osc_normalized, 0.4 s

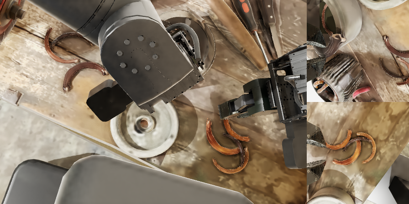R 333 -188 69, -9 9 -99, -41 90 12, 27. L 424 22 128, 57 12 -81, 42 81 41, 20. Camera 121 56 840, 23 -11 -97, 29 -94 17

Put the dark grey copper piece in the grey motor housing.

[-0.033, -0.056, -0.086, -0.066, -0.077, 0.179, 0.41, 0.069, -0.106, -0.010, 0.060, -0.030, -0.180, 1.00]
